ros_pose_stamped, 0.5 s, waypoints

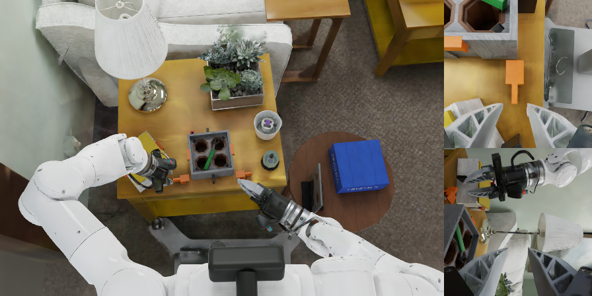R 338 -37 202, 60 80 0, 0 0 100, 29. L 402 207 62, 3 -34 -94, -100 -9 0, 27. Camera -11 26 1423, 35 0 -94, -4 -100 -1
right_pose: {position: {x: 0.3380, y: -0.0374, z: 0.2019}, orientation: {x: 0.226, y: 0.672, z: 0.669, w: 0.224}}
right_gripper: {position: 0.0294}
left_pose: {position: {x: 0.4019, y: 0.2070, z: 0.0618}, orientation: {x: 0.727, y: -0.664, z: 0.129, w: 0.117}}
left_gripper: {position: 0.0273}

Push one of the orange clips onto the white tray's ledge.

right_pose: {position: {x: 0.3380, y: -0.0373, z: 0.2019}, orientation: {x: 0.226, y: 0.673, z: 0.668, w: 0.224}}
right_gripper: {position: 0.0296}
left_pose: {position: {x: 0.4047, y: 0.1897, z: 0.0193}, orientation: {x: 0.725, y: -0.666, z: 0.129, w: 0.114}}
left_gripper: {position: 0.0263}
